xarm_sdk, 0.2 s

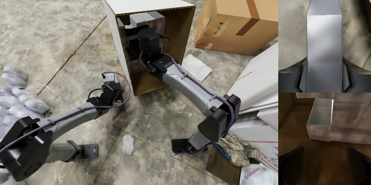R 489 20 318, 91 32 -27, -25 -10 -96, 86. L 326 107 52, 74 -7 -67, 3 -99 13, 49. Camera 54 -6 728, 37 -4 -93, -5 -100 3
right.set_servo_cartesian([489.3, 19.8, 318.3, -105.6, -0.5, -70.2])
right.set_gripper_position(841)
left.set_servo_cartesian([326.3, 107.2, 52.1, 168.7, -46.7, 10.0])
left.set_gripper_position(483)

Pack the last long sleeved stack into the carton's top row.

right.set_servo_cartesian([439.4, 0.2, 356.5, -102.2, 0.8, -69.3])
right.set_gripper_position(850)
left.set_servo_cartesian([309.7, 119.0, 98.8, 157.3, -50.0, 21.8])
left.set_gripper_position(71)
